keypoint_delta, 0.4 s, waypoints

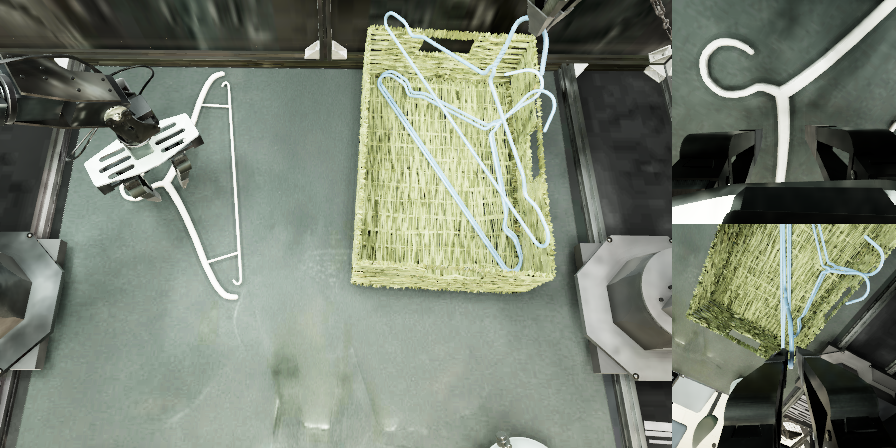R 201 370 336, -10 99 -6, 87 12 48, 3. L -252 676 293, 1 100 0, 84 -1 54, 34. Camera 710, 1 94 33, 100 -1 0

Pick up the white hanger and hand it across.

R501539499504500501496499496 L500520501504501501495501497
